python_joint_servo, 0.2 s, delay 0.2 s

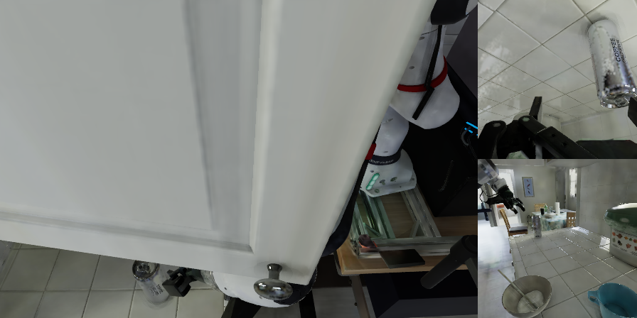R joints 23 19 24 -114 -56 118 124, 513 333 192, 46 -41 -78, 68 73 2, 84. Camera 422 614 819, -3 -66 -75, -100 4 0
arm.servo_j([0.402, 0.338, 0.426, -1.990, -0.978, 2.066, 2.156])
arm.gripper.move(0.084)

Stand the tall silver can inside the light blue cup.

arm.servo_j([0.481, 0.514, 0.405, -1.761, -1.046, 1.914, 2.175])
